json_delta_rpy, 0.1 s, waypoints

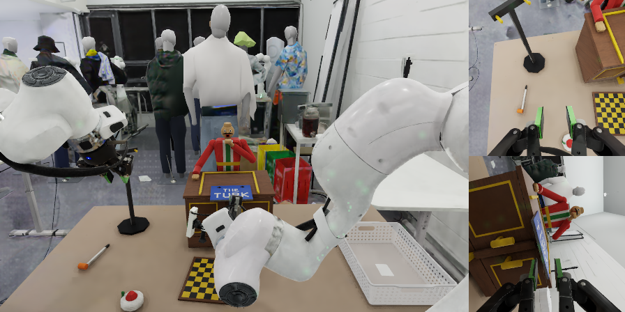R 454 -12 212, 100 4 0, 1 -18 98, 28. L 427 295 308, 57 -5 -82, -7 -100 1, 35. Camera -309 -22 623, 94 0 -33, 0 -100 -1

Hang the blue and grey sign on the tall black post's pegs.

{"right": {"position": {"x": 9.5, "y": 2.4, "z": -5.1}, "rotation": {"roll": -4.7, "pitch": 0.0, "yaw": 0.1}, "grip": 0.35}, "left": {"position": {"x": -0.1, "y": 0.0, "z": 0.2}, "rotation": {"roll": 0.0, "pitch": 0.2, "yaw": 0.0}, "grip": 0.40}}
